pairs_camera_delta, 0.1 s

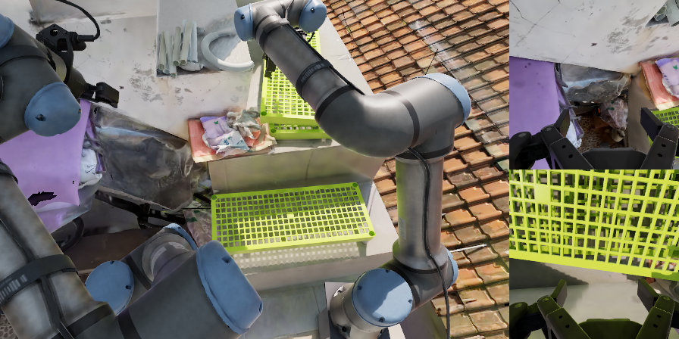R 39 -344 1004, -15 52 84, 5 85 -52, 88. L -382 -160 723, 2 11 99, 100 2 -2, 87. Camera 1019, 0 -57 -82

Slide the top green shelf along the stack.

R: position x=-24 y=+4 z=+31 rotation rx=-3.0 ry=+2.6 rz=+5.0
